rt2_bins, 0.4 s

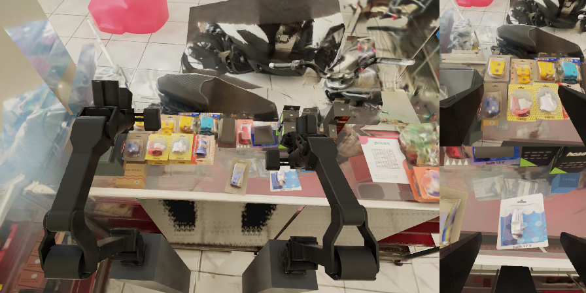R 286 -240 129, 35 2 -94, 4 -100 -1, 86. L 349 256 274, 74 1 -68, 2 -100 1, 86. Camera -124 -20 852, 54 2 -84, 5 -100 1

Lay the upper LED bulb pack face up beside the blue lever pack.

1 128 128 128 128 128 128 0 128 128 128 128 128 128 0
